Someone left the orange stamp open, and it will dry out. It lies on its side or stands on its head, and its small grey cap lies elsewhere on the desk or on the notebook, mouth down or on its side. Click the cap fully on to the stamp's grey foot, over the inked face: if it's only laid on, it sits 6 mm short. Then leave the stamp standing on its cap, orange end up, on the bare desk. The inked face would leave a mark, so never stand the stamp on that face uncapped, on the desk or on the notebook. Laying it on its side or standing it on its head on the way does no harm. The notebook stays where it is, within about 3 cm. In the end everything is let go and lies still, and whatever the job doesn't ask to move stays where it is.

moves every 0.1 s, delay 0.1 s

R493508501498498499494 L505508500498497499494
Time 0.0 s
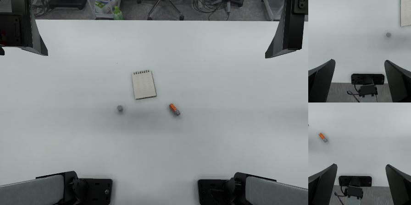C567 R569563304499588548600502498087 L433564307500588548600501499087

R486517501495495498494 L509517500496495498494
R471534503490491497489 L519534499492489497490
R461544505488488495493 L525543499491484497493
R456552506486486493490 L528548499490478497489
R456555508486486492494 L527547500492475497493
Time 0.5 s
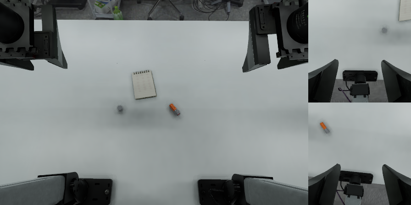C567 R558575303495594535599501512074 L441577306501594535600497505074

R457557511486487492489 L527547502492472497490
R456558511486487492493 L527550503491472497494
R456558510486487492489 L529553505490472497490
R455558508485486491493 L529558505488472497493
R455558507485486491492 L530559504487472497492
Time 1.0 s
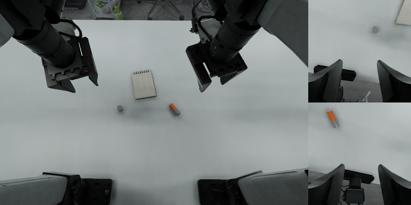C567 R537599305498599511593498536058 L453599304498598518594496533059

R455558506485486492500 L530558503488472497495
R460550506487488493500 L528551502489475497500
R464540507489489494500 L527544501491478497500
R472525507493492496500 L522532501493483497500
R480516504495494498500 L517524499494486497500
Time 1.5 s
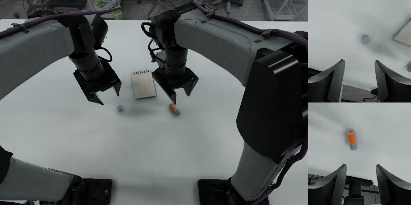C567 R520623307507599490585499553052 L463620305497600502582501557053

R490506500497496498500 L511513498495491497500
R496500499498498499500 L507507495496494498500
R497497499 L504504494496497499500
R498497499 L503503492496498499500
R498497499 L502503492496499500500
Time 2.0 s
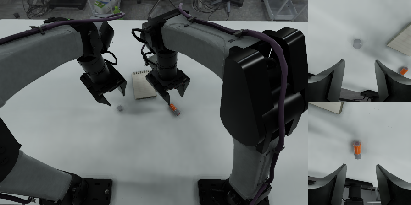C567 R517626307508599489583499556052 L466624307499600502576499565053

R498497498 L502503491495499500500
R499498497498499499500 L502502492496499500500
R501499495497499498500 L501502492496500500500
R503500494496499498500 L500501493497500500500
R503499495497499498500 L499501493497500501500
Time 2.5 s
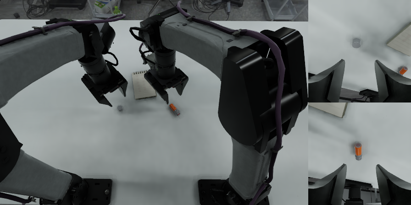C567 R516626308508599490583499556052 L467625306500600500576500565053

R503499495 L499500495
R502498497 L499500496
R501499498 L499500498
hold
hold
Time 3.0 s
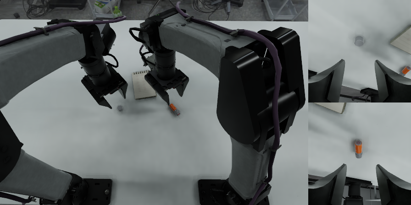C567 R516626307509599487582500557052 L467625304500600498576502565053

hold
R501507497 L500508500
R502516494 L501518499
R502523493 L502524499
R501525495 L503525505
R497523501504501503495 L504521510505500498500
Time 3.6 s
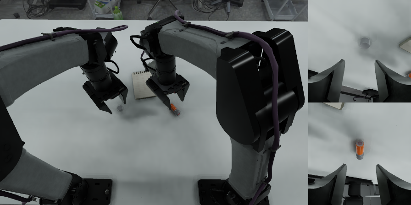C567 R518630304512598483582500557052 L467630301499600493576506565053

R496522504505502503495 L504518512506500498500
R496520505505502503500 L504515512506500498495
R496519505505502503500 L504514512505500499495
R496517504504501502500 L504512512505500499500
R496516504503501502500 L503510511505500499500
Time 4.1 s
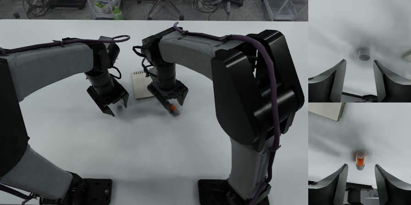C567 R518636303511598485582500558048 L467636301499600494576505565048

R496514504503501502500 L502508510505500499500
R498514503502502502500 L502506509504500499500
R499513501 L502504509504500499500
R499511501 L502503509504500499500
R499510501 L502502508504500499500
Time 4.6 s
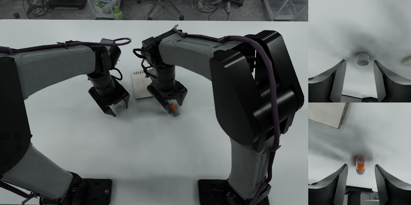C567 R518637303510599486582500558048 L467638301499600495576504565048

R499510501 L502502508503500499500
R499510501 L502502507503500499500
R499508501 L502501507503500499500
R499505502 L501501505
R499502501 L500501503
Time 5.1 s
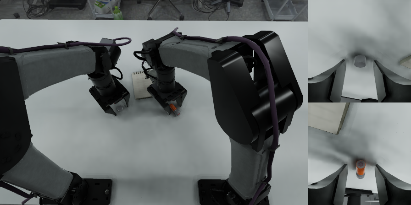C567 R518639303510599487582500558048 L468639303500600497576502565048

R499502501
R499502501
R499502501
R499502501
R499502501
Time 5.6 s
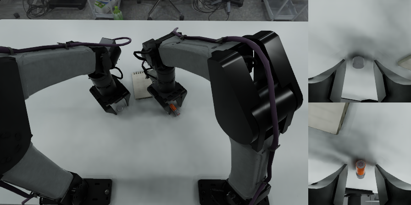C567 R518639303510599487582499557048 L468639303500600498576501565048

R499502501
R499502501
R499502501
R499502501
R499501500500500500460 L500499500500500500460
R499499499500500500460 L500499500500500500460
